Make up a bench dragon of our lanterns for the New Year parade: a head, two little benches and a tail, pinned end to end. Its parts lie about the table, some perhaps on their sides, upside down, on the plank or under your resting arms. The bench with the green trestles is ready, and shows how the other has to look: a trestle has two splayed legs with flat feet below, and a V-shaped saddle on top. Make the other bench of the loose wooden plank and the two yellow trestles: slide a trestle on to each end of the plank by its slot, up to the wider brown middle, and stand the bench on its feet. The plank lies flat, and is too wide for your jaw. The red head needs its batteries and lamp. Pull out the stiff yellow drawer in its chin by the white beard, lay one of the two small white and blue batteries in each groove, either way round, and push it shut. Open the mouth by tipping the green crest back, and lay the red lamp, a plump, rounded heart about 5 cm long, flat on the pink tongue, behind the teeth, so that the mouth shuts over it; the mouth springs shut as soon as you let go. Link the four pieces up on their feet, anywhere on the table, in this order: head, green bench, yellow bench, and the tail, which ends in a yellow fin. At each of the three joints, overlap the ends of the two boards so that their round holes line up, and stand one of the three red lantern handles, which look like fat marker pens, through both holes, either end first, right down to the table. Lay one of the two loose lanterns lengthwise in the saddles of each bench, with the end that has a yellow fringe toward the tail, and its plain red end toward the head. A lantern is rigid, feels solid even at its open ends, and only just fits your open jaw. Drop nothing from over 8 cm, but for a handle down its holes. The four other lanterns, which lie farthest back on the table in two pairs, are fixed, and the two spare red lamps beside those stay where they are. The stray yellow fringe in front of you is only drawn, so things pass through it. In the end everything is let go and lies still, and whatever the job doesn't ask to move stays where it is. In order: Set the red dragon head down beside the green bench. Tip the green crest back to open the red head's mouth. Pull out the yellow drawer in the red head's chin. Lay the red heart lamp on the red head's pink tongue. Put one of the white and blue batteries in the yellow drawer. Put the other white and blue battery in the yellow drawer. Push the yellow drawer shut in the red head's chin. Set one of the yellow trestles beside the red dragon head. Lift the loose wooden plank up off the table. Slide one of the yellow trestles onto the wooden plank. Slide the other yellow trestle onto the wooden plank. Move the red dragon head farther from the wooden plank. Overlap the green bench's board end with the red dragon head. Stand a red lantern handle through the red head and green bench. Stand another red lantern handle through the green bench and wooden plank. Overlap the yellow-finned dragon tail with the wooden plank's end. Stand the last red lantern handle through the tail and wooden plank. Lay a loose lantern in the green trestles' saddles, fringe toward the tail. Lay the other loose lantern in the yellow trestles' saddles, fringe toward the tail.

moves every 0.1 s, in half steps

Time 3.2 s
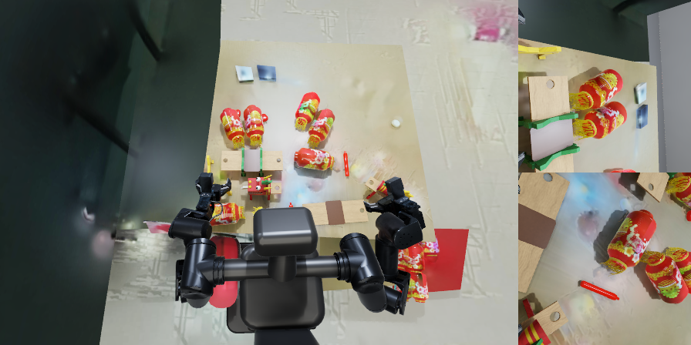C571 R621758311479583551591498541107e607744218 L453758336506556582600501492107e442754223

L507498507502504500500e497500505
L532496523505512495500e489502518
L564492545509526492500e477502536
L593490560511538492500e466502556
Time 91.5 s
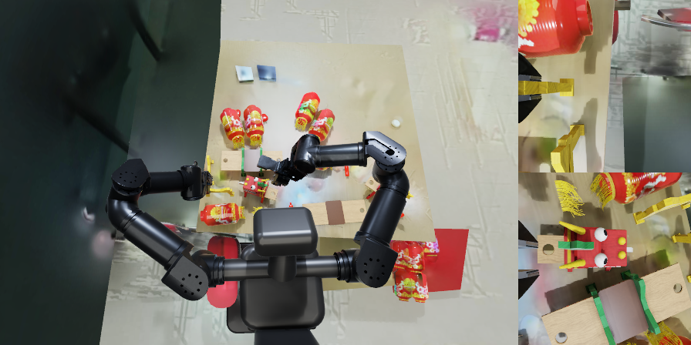C571 R518771334473596509533500594021e600680315 L438792328500600499501501600012e402673291

L557400487502520500490
L573418478502522500490
L585432474504522499490
L583458473502518500490
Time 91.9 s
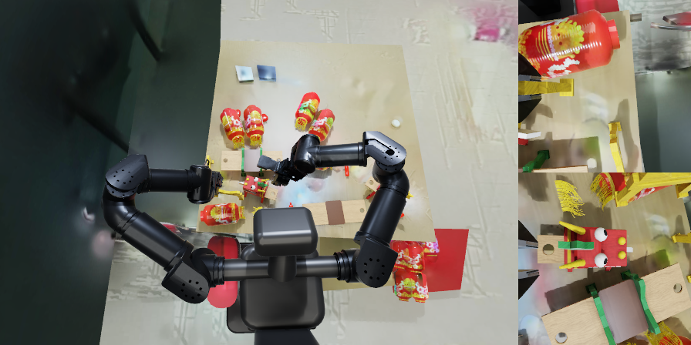C571 R518771334473596509533500594021e600680315 L453777323500600500514500599012e405664292

L573476478502516500490
L571486476500516500490
L544494483500510500490
L544498483500510500490
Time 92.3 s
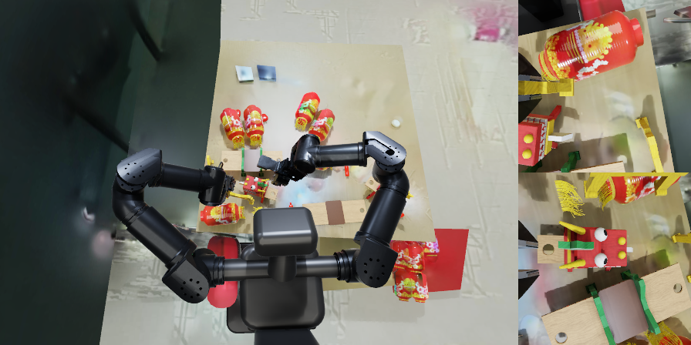C571 R518771334473596509533500594021e600680315 L464774320500600500522500597012e411662297

L557502477500510500490
L573500474500514500490
L546502483498510500490
L544508483500512498490
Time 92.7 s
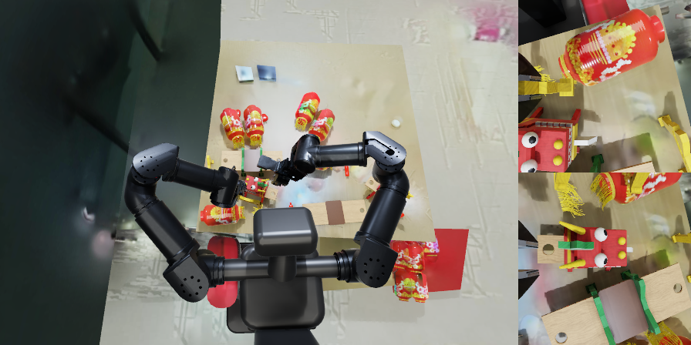C571 R518771334473596509533500594021e600680315 L475774316500600500529500596012e419663303

L555514479500512500490
L567514473500514500490
L544510485500510500490
L538522486500508500490
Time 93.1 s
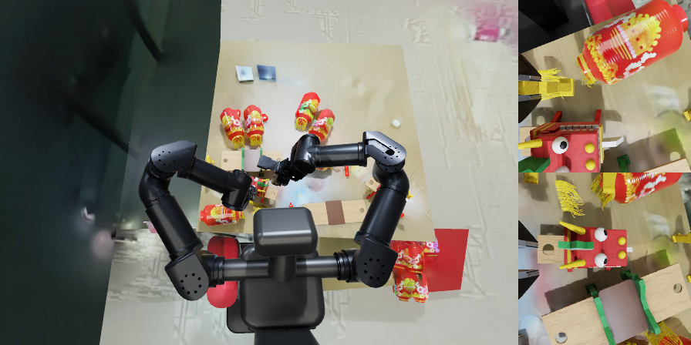C571 R518771334473596509533500594021e600680315 L486778311501600500537499593012e430667310

L546536485500510500490
L557544475498514500490
L534528484498508500490
L526534488498508500490
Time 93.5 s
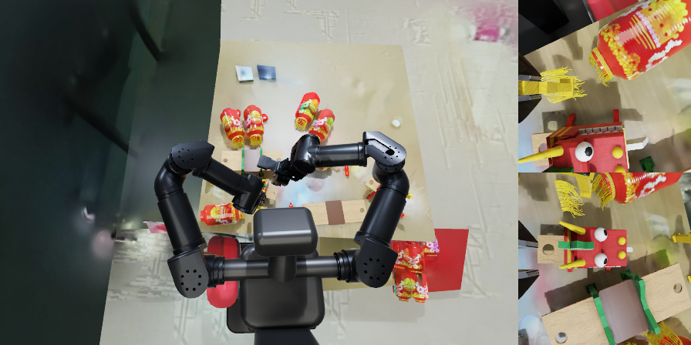C571 R518771334473596509533500594021e600680315 L494784308500600500543500590012e438673314

L529552491500510500490
L532560483500512500490
L518542487500508502490
L515534490498506500490e511546502
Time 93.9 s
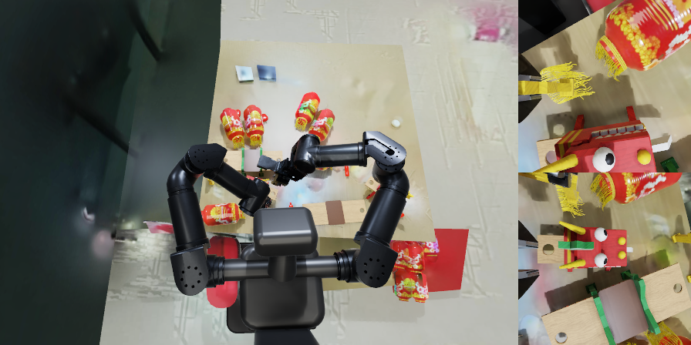C571 R518771334473596509533500594021e600680315 L500793306500600500549500587012e446680316

L514534496500506500490e504548499
L511534490498504500490
L509528492498504500490
L505522495500504500490
